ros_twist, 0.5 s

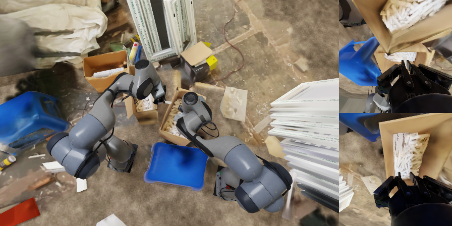R 307 -6 262, 8 -5 -100, 15 99 -4, 36. L 328 162 341, -10 -29 -95, 99 -13 -6, 14. Camera -52 33 1444, 27 7 -96, 24 -97 0

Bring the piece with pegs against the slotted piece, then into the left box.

right_twist: {linear: {x: -0.001, y: 0.002, z: -0.120}, angular: {x: 0.00, y: 0.10, z: -0.03}}
right_gripper: {position: 0.037}
left_twist: {linear: {x: 0.009, y: 0.042, z: 0.025}, angular: {x: -0.11, y: -0.03, z: -0.31}}
left_gripper: {position: 0.000}
